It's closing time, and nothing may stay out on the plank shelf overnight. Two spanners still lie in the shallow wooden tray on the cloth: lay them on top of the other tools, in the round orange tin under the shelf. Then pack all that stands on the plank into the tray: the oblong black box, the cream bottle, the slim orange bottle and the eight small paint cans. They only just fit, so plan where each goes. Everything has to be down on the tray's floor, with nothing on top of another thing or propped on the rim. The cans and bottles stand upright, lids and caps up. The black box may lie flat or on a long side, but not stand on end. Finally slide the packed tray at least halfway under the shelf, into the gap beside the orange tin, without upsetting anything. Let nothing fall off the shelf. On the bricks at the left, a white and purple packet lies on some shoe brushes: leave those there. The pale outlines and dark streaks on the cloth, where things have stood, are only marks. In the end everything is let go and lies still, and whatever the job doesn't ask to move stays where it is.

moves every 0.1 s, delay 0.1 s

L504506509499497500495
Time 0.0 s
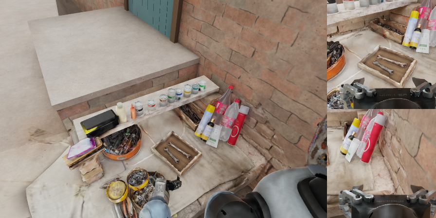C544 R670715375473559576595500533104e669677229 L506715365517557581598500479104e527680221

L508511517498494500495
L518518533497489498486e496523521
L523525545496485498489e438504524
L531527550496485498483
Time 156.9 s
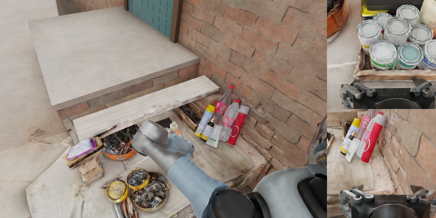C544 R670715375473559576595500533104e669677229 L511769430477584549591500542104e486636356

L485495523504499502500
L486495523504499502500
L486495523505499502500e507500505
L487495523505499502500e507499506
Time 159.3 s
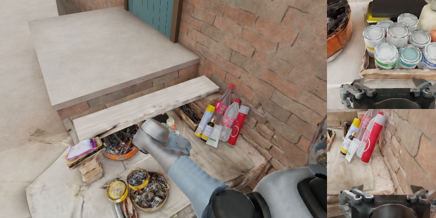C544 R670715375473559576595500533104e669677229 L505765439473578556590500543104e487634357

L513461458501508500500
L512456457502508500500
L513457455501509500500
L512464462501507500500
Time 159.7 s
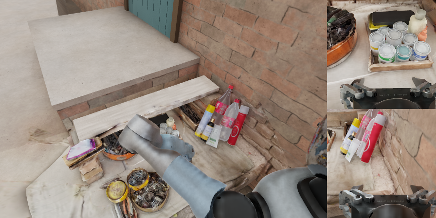C544 R670715375473559576595500533104e669677229 L508747423478575562594500534104e476620347

L510471469501506500500
L508482478500504500500e486492480
L504490484499502500500e489498484
L504497491
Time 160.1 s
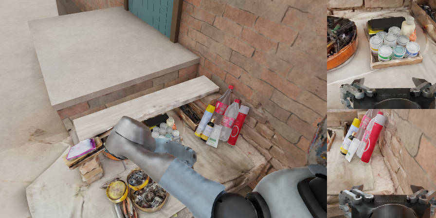C544 R670715375473559576595500533104e669677229 L510736413481574565596500528104e470613338

L504500496
L502502497
L502502497
L502502497
L502503497
L502502497
L501502498
L501502498
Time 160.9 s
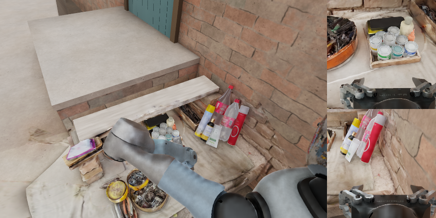C544 R670715375473559576595500533104e669677229 L511735412482574565596500527104e469613337

hold
hold
hold
hold
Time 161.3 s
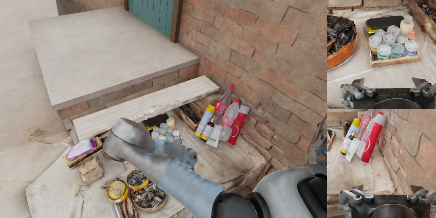C544 R670715375473559576595500533104e669677229 L511735412482574564596500527104e469613337

hold
hold
hold
hold
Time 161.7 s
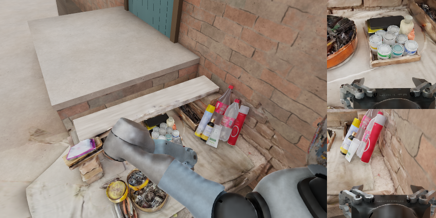C544 R670715375473559576595500533104e669677229 L511735412482575564596500527104e469613337

hold
hold
hold
hold
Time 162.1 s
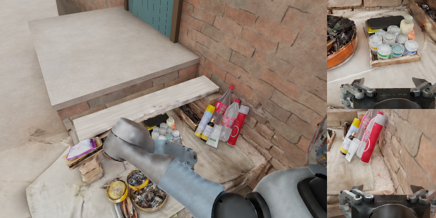C544 R670715375473559576595500533104e669677229 L511735412482575564596500527104e469613337

done
